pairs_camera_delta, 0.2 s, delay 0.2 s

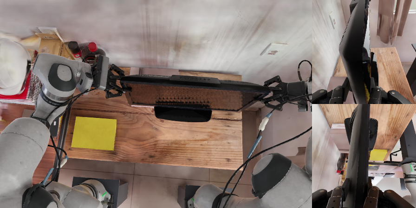R 407 -35 996, -82 8 57, -6 97 -22, 37. L -110 -74 1005, 82 18 55, -7 98 -21, 40. Camera 1401, 0 -26 -97

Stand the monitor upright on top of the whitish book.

R: position x=-32 y=-33 z=+6 rotation rx=+0.6 ry=+0.3 rz=+0.8 grip=-36 | L: position x=-32 y=-28 z=+8 rotation rx=-0.6 ry=+0.2 rz=+0.1 grip=-39
